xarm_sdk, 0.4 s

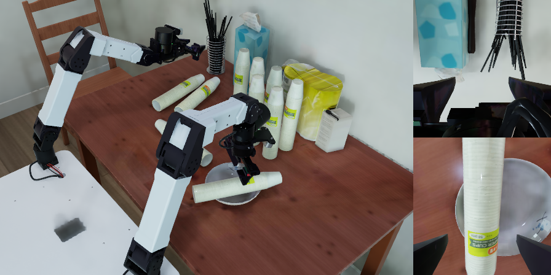R 390 -221 119, 1 0 -100, 39 92 0, 80. L 637 311 239, 97 17 -16, -17 98 -3, 77. Camera -237 -854 988, 48 60 -64, 78 -62 0
right.set_servo_cartesian([389.7, -221.1, 119.4, 179.8, 0.3, 156.8])
right.set_gripper_position(777)
left.set_servo_cartesian([637.5, 310.9, 238.5, -168.8, 80.5, -158.9])
left.set_gripper_position(743)

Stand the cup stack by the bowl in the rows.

right.set_servo_cartesian([389.1, -221.2, 96.1, 179.8, 0.2, 156.8])
right.set_gripper_position(779)
left.set_servo_cartesian([637.6, 310.8, 238.8, -168.6, 80.5, -158.8])
left.set_gripper_position(754)
